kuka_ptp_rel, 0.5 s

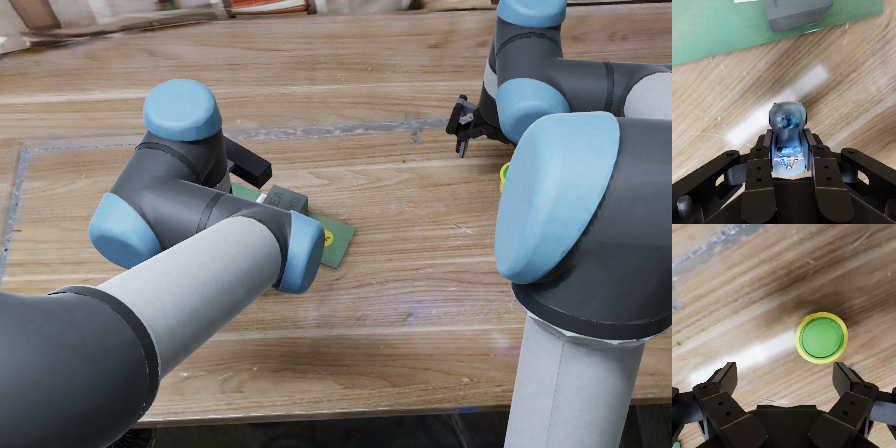R joints -188 -62 98 -125 -90 18, 630 -209 74, 0 0 -100, -45 -89 0, 85. L joints -204 -80 121 -131 -90 16, 482 186 83, 0 0 -100, -64 -77 0, 24. Camera -104 66 1009, 56 -4 -82, -7 -100 0

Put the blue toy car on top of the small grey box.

R: PTP_REL {A1 -2.41, A2 1.30, A3 -0.02, A4 -1.27, A5 -0.01, A6 -2.41}
R: GRIP(84.9)
L: PTP_REL {A1 -2.10, A2 7.30, A3 -10.76, A4 3.45, A5 0.04, A6 -9.95}
L: GRIP(0.3)
